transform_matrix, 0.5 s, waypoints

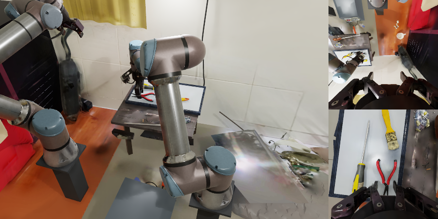R 489 144 43, 0 1 -100, -99 -15 0, 52. L 371 408 422, 46 -1 -89, 0 100 -1, 87. Camera -593 -321 938, 73 21 -65, 28 -96 0
right matrix: 0.151 -0.988 -0.002 0.489 -0.988 -0.151 0.006 0.144 -0.007 0.001 -1.000 0.043; gripper: 0.052
left matrix: -0.886 0.004 0.463 0.371 0.000 1.000 -0.008 0.408 -0.463 -0.007 -0.886 0.422; gripper: 0.087

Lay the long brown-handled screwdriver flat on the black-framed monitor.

right matrix: 0.151 -0.988 0.000 0.480 -0.988 -0.151 0.007 0.132 -0.007 -0.001 -1.000 0.108
left gripper: 0.088
